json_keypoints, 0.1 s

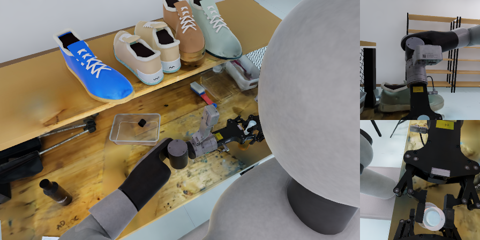R 267 -202 60, -7 69 -72, 100 8 -2, 38. L 273 -192 125, -8 -100 3, -99 9 6, 21. Camera 15 208 724, 52 -28 -81, -48 -88 0
{"right": {"points": [274.8, -285.2, 146.1, 238.2, -204.0, 60.7, 295.6, -199.6, 59.6]}, "left": {"points": [283.4, -73.0, 121.2, 252.9, -190.7, 126.3, 293.7, -194.2, 123.7]}}

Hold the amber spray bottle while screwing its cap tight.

{"right": {"points": [289.9, -283.4, 146.2, 260.2, -204.4, 60.4, 279.7, -199.8, 60.2]}, "left": {"points": [298.0, -74.5, 115.5, 266.6, -190.8, 118.9, 286.3, -194.4, 117.6]}}
